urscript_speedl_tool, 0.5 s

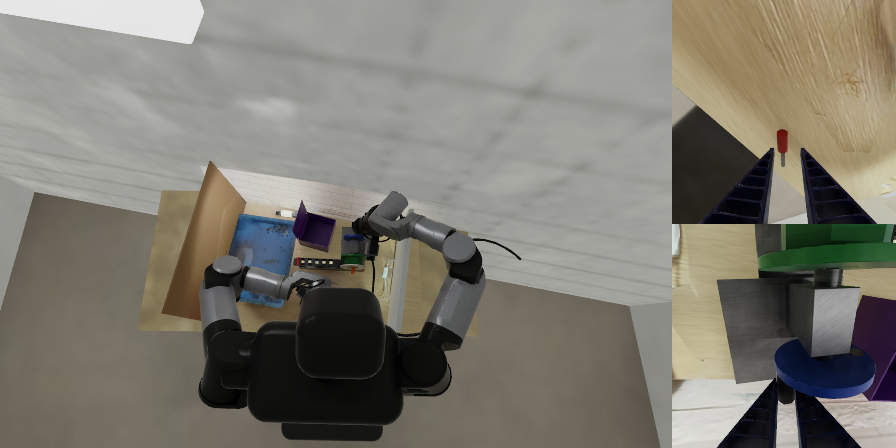R 108 1272 364, -17 99 0, -99 -17 4, 17. L -8 1310 75, 10 99 -8, 59 0 81, 27. Camera 1362, 1 95 30, 100 -1 0

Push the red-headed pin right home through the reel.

speedl(in_tool([0.000, 0.000, 0.000, 0.00, 0.00, 0.00]), a=5) # right
rq_move(255) # right
speedl(in_tool([-0.019, -0.007, 0.011, -0.01, 0.03, 0.00]), a=5) # left
rq_move(185) # left
